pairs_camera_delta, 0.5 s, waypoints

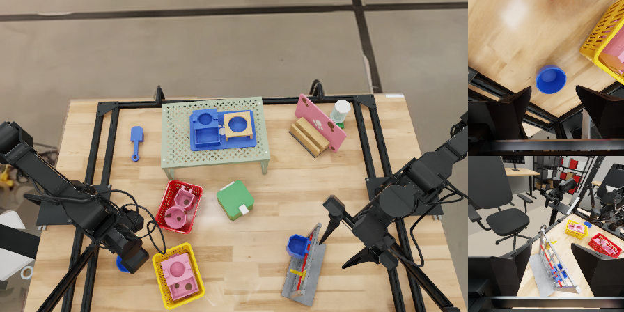R 220 212 728, -65 72 24, -69 -70 21, 64. L -304 272 921, 2 63 78, 77 48 -41, 73. Camera 1020, -2 -43 -90

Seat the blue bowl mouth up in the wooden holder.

R: position x=+0 y=+0 z=+0 grip=+1 | L: position x=+3 y=-3 z=+15 rotation rx=-14.0 ry=-25.0 rz=-13.4 grip=+7
